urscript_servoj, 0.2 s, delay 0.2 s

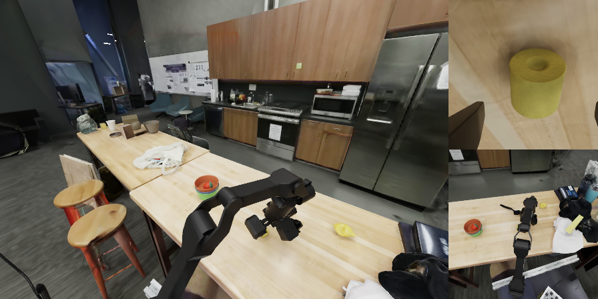R joints -31 123 115 -83 -21 88, 385 -154 58, 17 32 -93, -88 48 0, 64. Camera -45 -255 566, 77 46 -43, 50 -87 -4
servoj([-0.5359, 2.1385, 1.9988, -1.4440, -0.3722, 1.5350])
rq_move(65)

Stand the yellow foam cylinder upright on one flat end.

servoj([-0.5205, 2.1317, 1.8567, -1.3010, -0.3752, 1.5554])
rq_move(67)
